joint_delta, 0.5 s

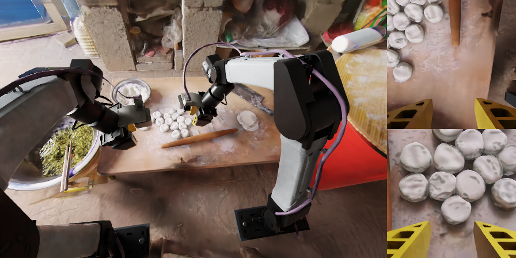R joints 15 119 82 -48 -29 -80, 363 -48 33, -6 49 -87, 99 10 -1, 39. L joints -2 87 63 -62 24 79, 266 151 117, 5 -42 -91, -99 -13 1, 38. Camera 3 40 587, 49 -12 -86, -14 -99 6

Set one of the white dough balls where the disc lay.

R520518484553503526501 L500500500501500500501
